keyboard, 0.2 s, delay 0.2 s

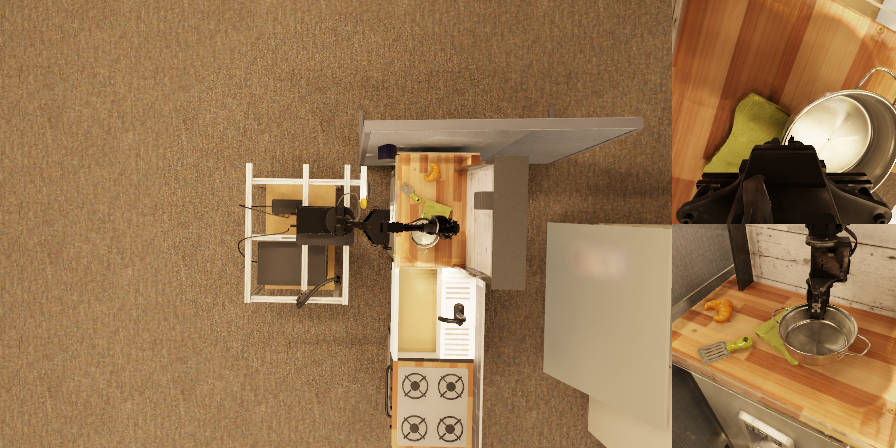R 304 1961 -74, -14 99 -6, -93 -15 -34, 6. Camera 2026, -2 100 -3, 100 2 0

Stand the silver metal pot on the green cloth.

> d7 f4 w8 x6
